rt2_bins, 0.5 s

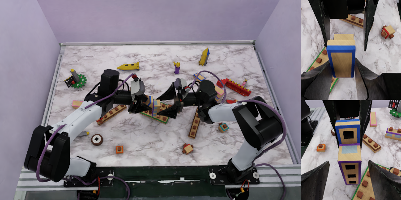R 256 8 158, -7 100 2, 100 7 -6, 64. L 258 49 169, 5 -96 -28, -100 -6 1, 31. Camera -166 52 944, 50 -1 -87, -1 -100 0

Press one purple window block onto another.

0 128 128 128 129 128 129 63 128 128 128 128 128 128 255
